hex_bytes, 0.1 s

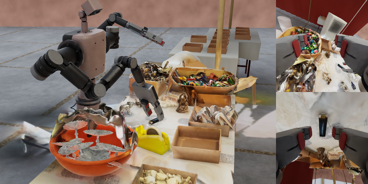R 106 804 1769, 32 89 32, -69 -1 72, 80. L 171 440 2237, 86 37 -34, -22 -33 -92, 106. Camera 846, 0 34 94, 100 0 0

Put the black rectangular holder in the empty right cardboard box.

7FD7FF81B8058138075F5800800800800800800000
